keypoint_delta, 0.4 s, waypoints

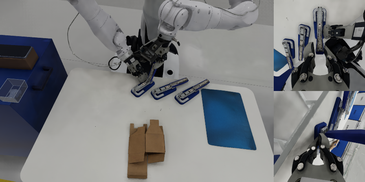R 55 712 591, 59 60 -54, 44 -80 -40, 0. L 99 603 597, -23 95 -21, -68 0 73, 26. Camera 729, 2 81 59, 100 -3 0

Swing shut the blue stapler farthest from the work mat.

R499503502499504502499504502 L470500470507500497497500508
